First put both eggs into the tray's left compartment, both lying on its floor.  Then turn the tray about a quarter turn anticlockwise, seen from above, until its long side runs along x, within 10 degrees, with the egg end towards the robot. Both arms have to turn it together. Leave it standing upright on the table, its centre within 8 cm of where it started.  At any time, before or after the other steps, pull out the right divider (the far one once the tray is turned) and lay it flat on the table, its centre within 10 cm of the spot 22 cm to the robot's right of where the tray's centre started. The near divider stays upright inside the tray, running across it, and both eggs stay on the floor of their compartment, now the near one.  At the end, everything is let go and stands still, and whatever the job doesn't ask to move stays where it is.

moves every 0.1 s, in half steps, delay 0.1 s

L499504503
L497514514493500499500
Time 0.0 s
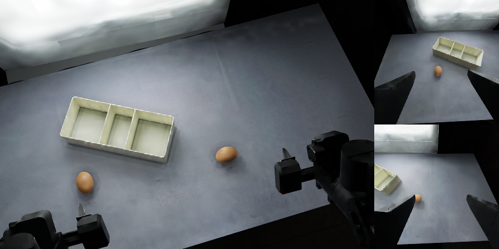C570 R562672308481568571597500526087 L441671274480567572596500527087

L494530528485500495500
L488546539477498492500
L487560548473498492500
L485572554468498491500
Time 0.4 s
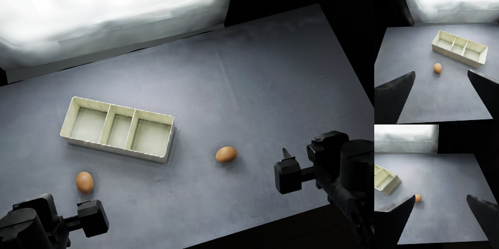C570 R562672308481568571597500526087 L439678280483575563596499527087

L485584554466498490500
L484594552465498488500
L487604548463498489500
L490606543466500490500
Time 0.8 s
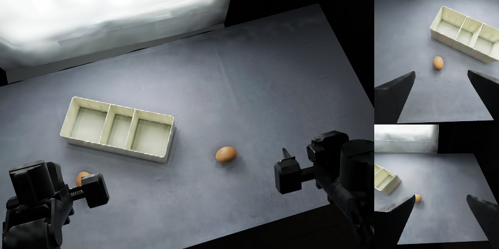C570 R562672308481568571597500526087 L436695290488590543596499529087

L492602533468500491500
L493596525470498491500
L496580517475498493500
L498560512481498495500
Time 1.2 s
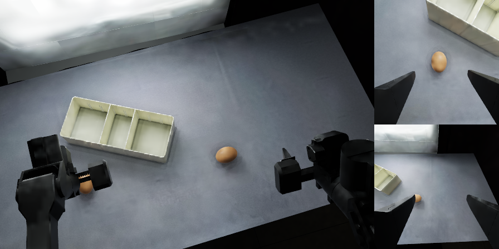C570 R562672308481568571597500526087 L435714296493597524595500530087

L500538506488500498500
L501516502
hold
hold
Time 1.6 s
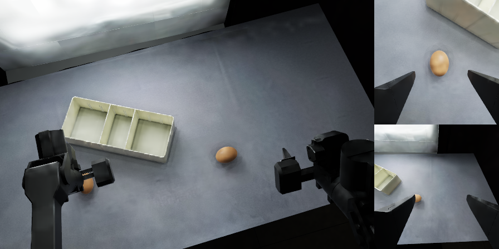C570 R562672308481568571597500526087 L435722297495599515595500531087

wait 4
L499510503500500500495
L497520503500498500495
L497526503499498498492
L497526503497498499492
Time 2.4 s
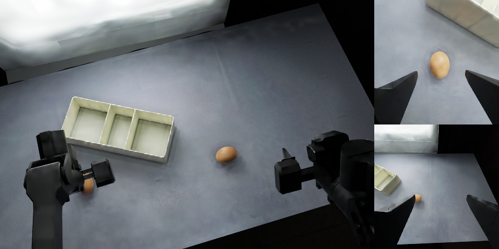C570 R562672308481568571597500526087 L435724298495599515595500531079

L498526505497498499495
L498528505
L498526505500498500494
L500526504500498500495
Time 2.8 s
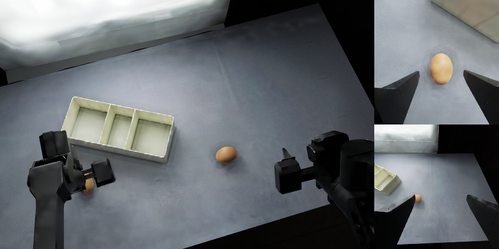C570 R562672308481568571597500526087 L434729298495599514595500532073

L500522504
L499518503
L498512501
L499508503
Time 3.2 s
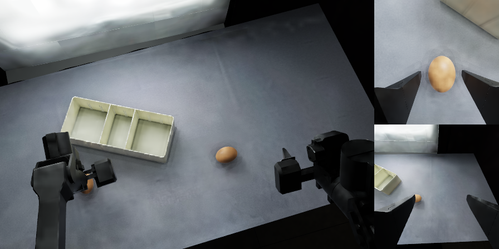C570 R562672308481568571597500526087 L434734299495599514594500533067

L500504500499500498495
L503502501499500498495
L501500502500500500492
L503500501500500500492
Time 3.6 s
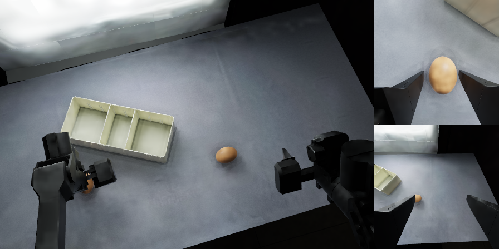C570 R562672308481568571597500526087 L433735299495599513594500533059

L500500500500500500492
L500498500500500500492
L500500500500500500492
L501500502500500500492
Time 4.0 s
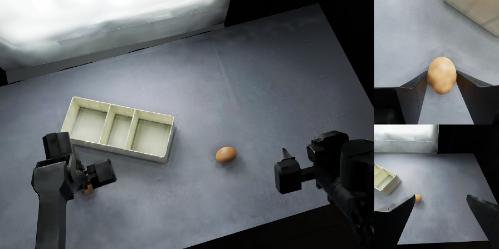C570 R562672308481568571597500526087 L434735299495599513594500533043

L502500499500500500492
L502500499500502500495
L500500500500500500492
L500498500500500500495
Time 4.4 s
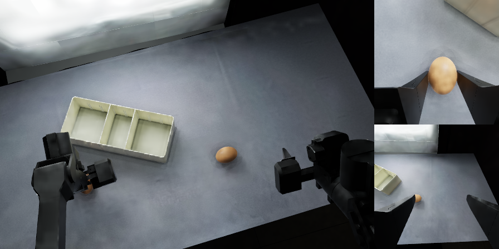C570 R562672308481568571597500526087 L434735299495599513594500533041

L500500500500500500495
L500488500500500500506
L500476500
L503480501
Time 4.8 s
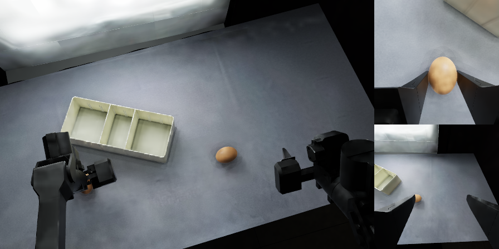C570 R562672308481568571597500526087 L434734299495599513594500533041

L500480500
L500476500
L500482500
L501480502
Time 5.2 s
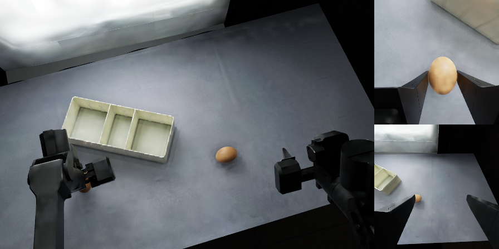C570 R562672308481568571597500526087 L434730299495599513594500533041

L500476500
L498480501
L500480500
L500474500
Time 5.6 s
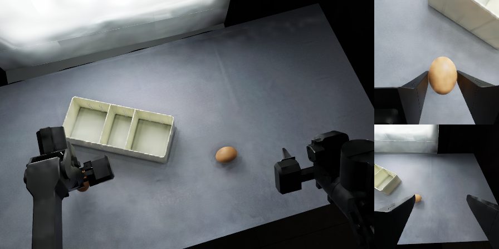C570 R562672308481568571597500526087 L434726299495599513594500533041

L500480500
L500478500
L500474500
L501480502
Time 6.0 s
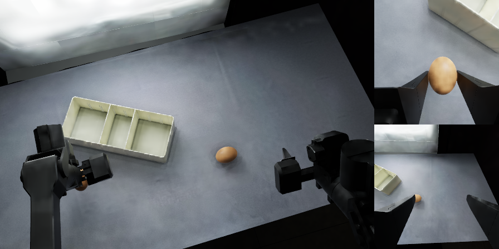C570 R562672308481568571597500526087 L434722299495599513594500533041

L500480500
L499476498
L501480502
L501480502
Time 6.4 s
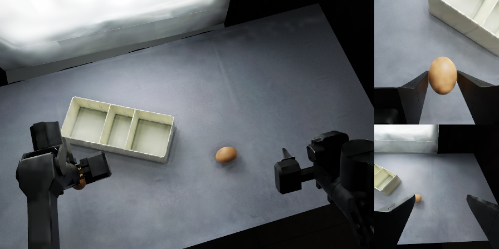C570 R562672308481568571597500526087 L434717299495599513594500533041

L499474498
L500480500
L499494498
hold
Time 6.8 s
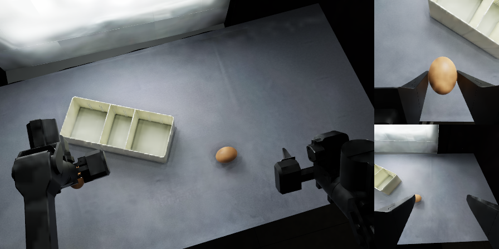C570 R562672308481568571597500526087 L434714299495599513594500533041

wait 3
L500500515504502498500
L500502554518504497500
L501502597533508495500
L503498635547512494500
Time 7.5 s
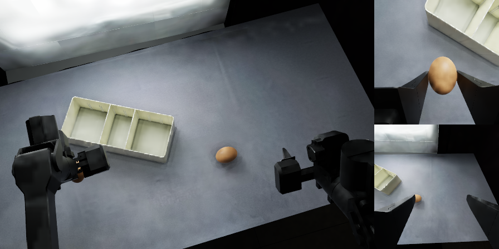C570 R562672308481568571597500526087 L434714303496598517595498533041

L505490649554516495500
L508482646555516497500
L511474632553518498500
L511476601542516498500
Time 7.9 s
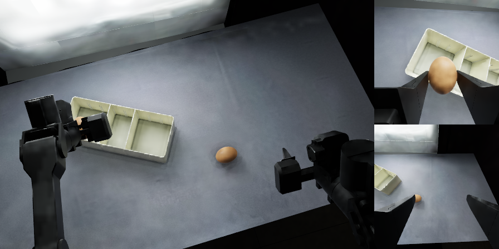C570 R562672308481568571597500526087 L435713334504584554597484519041

L507486560526510500500
L504492524511504500500
L502500504
hold
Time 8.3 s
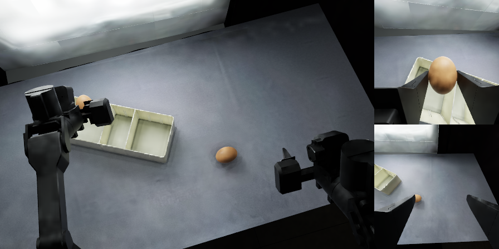C570 R562672308481568571597500526087 L436711345507574566598481510041

hold
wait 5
L501512502498500501500
L499524503496500500500
L499518503
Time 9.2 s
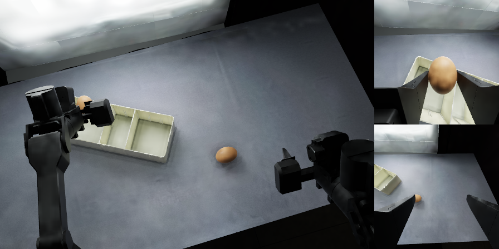C570 R562672308481568571597500526087 L436712345508575566598481510041

L499518503
L499524503497500499500
L496518502
L498520501
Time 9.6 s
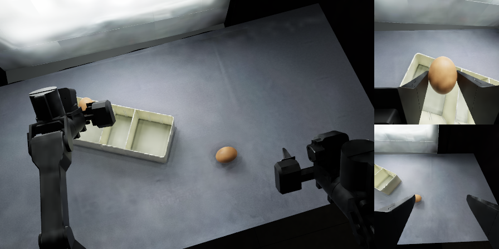C570 R562672308481568571597500526087 L436716345508576564598481511041

L498524501498498501500
L501520502
L499520503496500500500
L499526503
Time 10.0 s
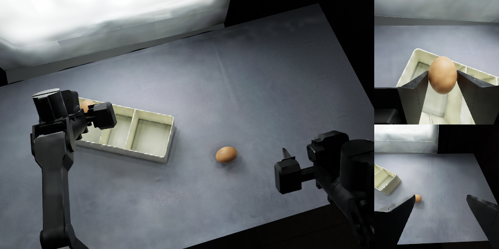C570 R562672308481568571597500526087 L436720345508577563598481511041

L500520500
L498524501497498499500
L499526503496498500500
L499518503
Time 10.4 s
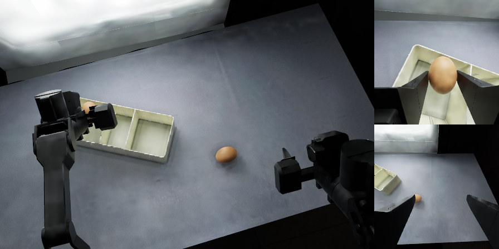C570 R562672308481568571597500526087 L436724345508578562597481512041

L500514500
L500512500
L498512501
L500510500
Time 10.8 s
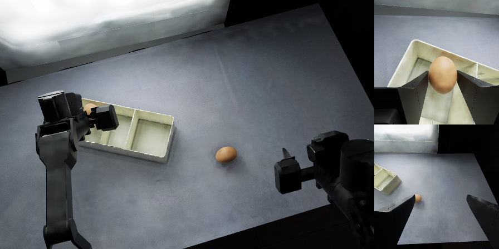C570 R562672308481568571597500526087 L436727346508579561597481512041

L500508500
hold
L500502500497500499514
L498502501497500499508
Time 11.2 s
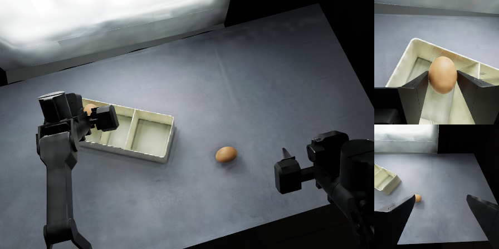C570 R562672308481568571597500526087 L436728346508579561597481512043

L500498500
L500496500500500500494
L500488500503500501506
L500478500
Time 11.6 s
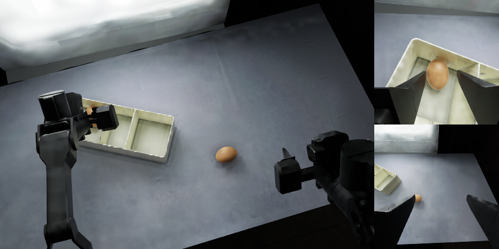C570 R562672308481568571597500526087 L436728346508580560597481512051

L500472500504500500500
L498470501504500500500
L502474499504500500500
L502474499504500500500
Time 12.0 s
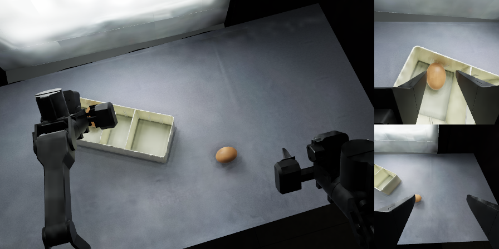C570 R562672308481568571597500526087 L436722346508578562597481512047

L499474498504498500500
L497474499504500500500
L500472500504500500500
L500472500505500502500
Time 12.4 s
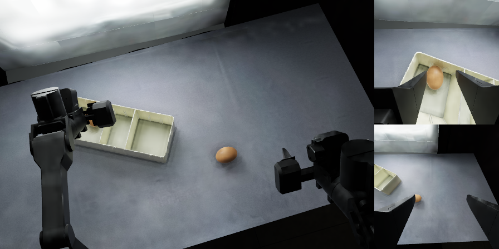C570 R562672308481568571597500526087 L436718346507576564598481511047

L498472501
L502472499504500500500
L500472500504500500519
L500476500504500500519
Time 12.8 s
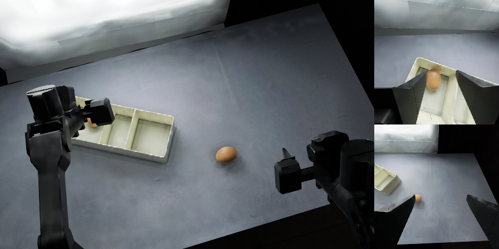C570 R562672308481568571597500526087 L436712346507574567598481511052

L498486501503500501509
L500496500
hold
hold
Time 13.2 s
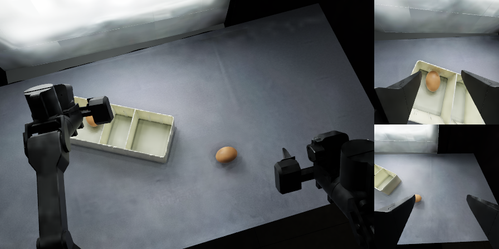C570 R562672308481568571597500526087 L436709346507573568598481510065

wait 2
L517502499498504501500
L558510498494520507500
L614522494490540513500
L664530485487560521500
L699534468486574523500
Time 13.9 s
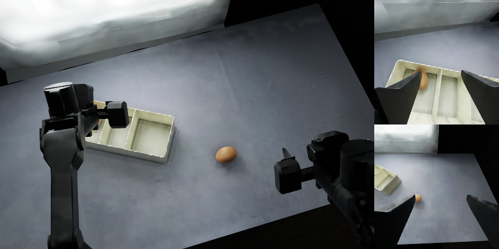C570 R562672308481568571597500526087 L451711345514577563599487493065

L717534450488582524500
L719534432488586524500
L707532415490588523500
L683524408493582520500
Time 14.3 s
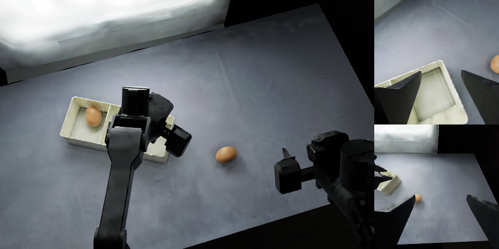C570 R562672308481568571597500526087 L493718333532585542580499440065

L650522413495572515500
L610514427498556512500
L565506452499534507500
L525504481499512503500
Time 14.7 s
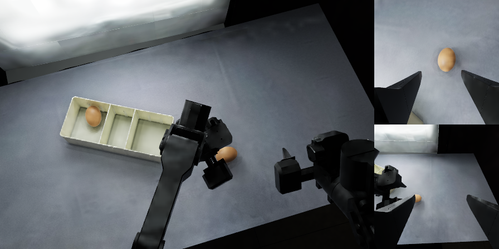C570 R562672308481568571597500526087 L520721317539589523544503410065

L505500496
hold
hold
hold
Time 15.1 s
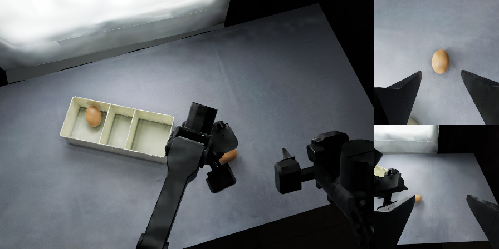C570 R562672308481568571597500526087 L522721316539589521542503409065

hold
L503512503
L509518507502502499500
L513524505
L513528505500504500500
L513526505
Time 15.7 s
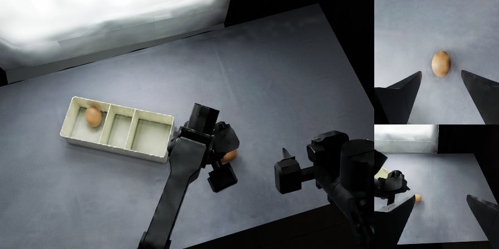C570 R562672308481568571597500526087 L524725317540589522541503409065

L511526506
L513524505502504499500
L511524506
L511526506
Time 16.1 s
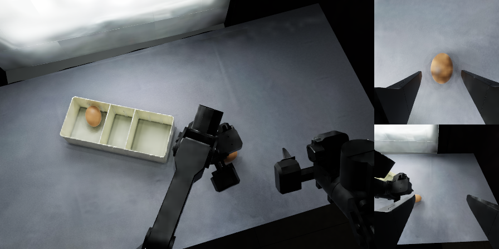C570 R562672308481568571597500526087 L526730318540589521540504408065

L513524505500502500500
L510518504
L508514503
L503510503500502500500
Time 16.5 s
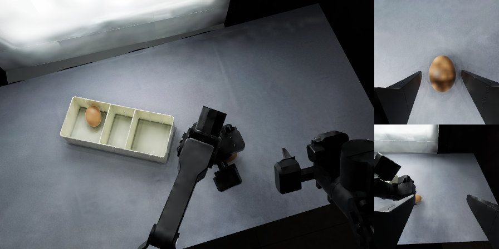C570 R562672308481568571597500526087 L528734319541589521538504408065

L503506503
L503504501500502500495
L502502499500500500495
L502502499500500500492
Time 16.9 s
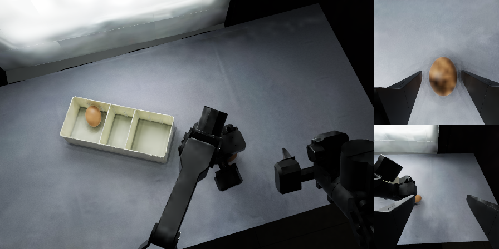C570 R562672308481568571597500526087 L529735319541589521538504408060

L500502500500500500492
L500500500500500500492
L500498500500500500492
L500500500500500500492
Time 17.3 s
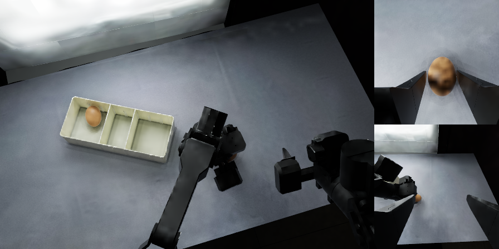C570 R562672308481568571597500526087 L529735319541589521538504408050

L500502500500500500492
L500502500500502500492
L500500500500502500495
L500500500500500500492
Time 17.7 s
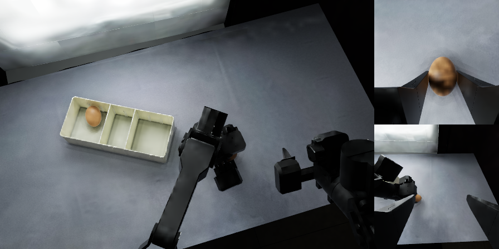C570 R562672308481568571597500526087 L529735319541589521538504407041

L502500499500500500495
L500500500500500500495
L499490498502500499506
L499480498
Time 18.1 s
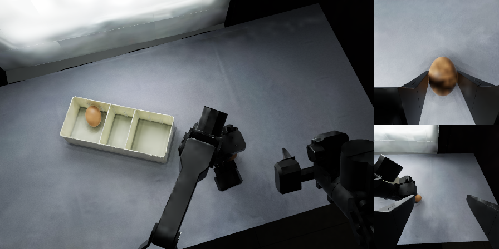C570 R562672308481568571597500526087 L529735319541589521537504407041

L500474500504500498500
L500470500505500496500
L500472500
L500472500504500498500
